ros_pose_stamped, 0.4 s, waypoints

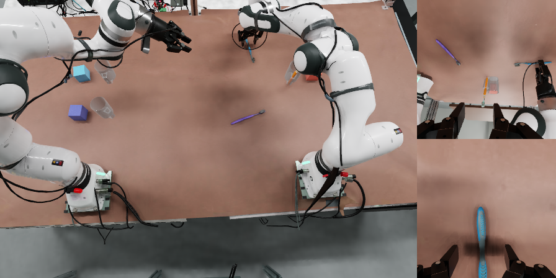R 726 -287 20, -2 -1 -100, 16 -99 1, 66. L 470 37 323, -3 -78 -63, 100 -1 -4, 42. Camera -206 -13 1103, 32 -1 -95, -6 -100 0
right_pose: {position: {x: 0.7259, y: -0.2874, z: 0.0200}, orientation: {x: 0.997, y: 0.078, z: -0.009, w: 0.004}}
right_gripper: {position: 0.0660}
left_pose: {position: {x: 0.4701, y: 0.0372, z: 0.3234}, orientation: {x: 0.636, y: 0.640, z: -0.317, w: 0.292}}
left_gripper: {position: 0.0423}

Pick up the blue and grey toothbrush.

right_pose: {position: {x: 0.7357, y: -0.2858, z: 0.0127}, orientation: {x: 0.997, y: 0.080, z: -0.001, w: 0.003}}
right_gripper: {position: 0.0661}
